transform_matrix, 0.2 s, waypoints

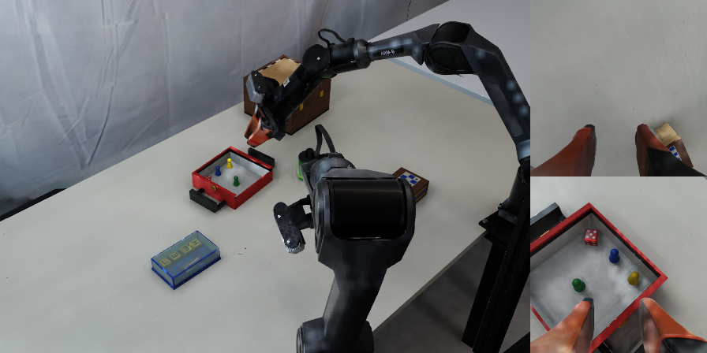R 502 -22 99, 38 52 -77, 80 -60 -1, 27. L 178 87 111, 20 -39 -90, 84 -40 36, 26. Camera -301 715 870, 56 -54 -63, -70 -72 0
right matrix: 0.461 0.801 0.381 0.502 0.611 -0.598 0.519 -0.022 0.643 -0.007 -0.765 0.099; gripper: 0.027
left matrix: 0.502 0.842 0.199 0.178 0.829 -0.403 -0.389 0.087 -0.247 0.360 -0.900 0.111; gripper: 0.026

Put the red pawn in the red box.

right matrix: 0.520 0.751 0.407 0.510 0.575 -0.660 0.483 -0.067 0.632 -0.017 -0.775 0.112; gripper: 0.028
left matrix: 0.500 0.843 0.198 0.178 0.829 -0.401 -0.389 0.087 -0.249 0.359 -0.899 0.111; gripper: 0.027
